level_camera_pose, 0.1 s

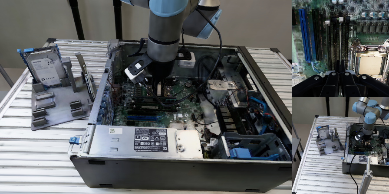R 53 418 396, 0 100 0, 1 0 100, 3. Camera 477, 4 72 69, 100 -5 0
R513604349500600500501500600003

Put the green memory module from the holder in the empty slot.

R513605349500600500501500600000
